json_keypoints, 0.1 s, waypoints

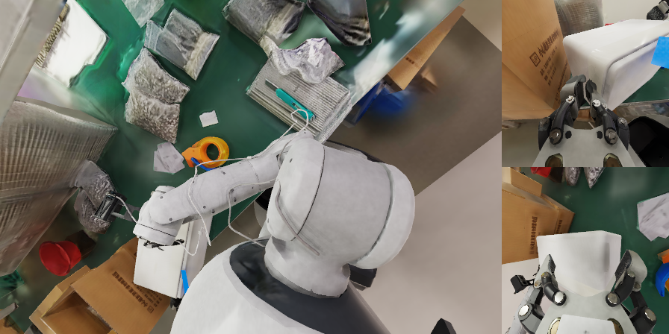R 373 53 211, 52 51 -68, 8 -82 -56, 116. L 256 329 143, 88 -48 -5, -48 -88 -8, 0. Camera 60 -304 749, 14 21 -97, -93 -30 -20
{"right": {"points": [309.6, -8.9, 292.2, 367.2, 108.6, 248.7, 377.9, -3.6, 172.5]}, "left": {"points": [150.2, 386.5, 148.6, 250.8, 320.7, 141.8, 260.4, 338.2, 143.3]}}

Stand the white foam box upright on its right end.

{"right": {"points": [307.0, -1.6, 282.3, 364.2, 116.7, 240.0, 375.2, 4.9, 162.5]}, "left": {"points": [166.7, 377.8, 123.9, 267.1, 311.8, 115.6, 276.7, 329.3, 116.9]}}
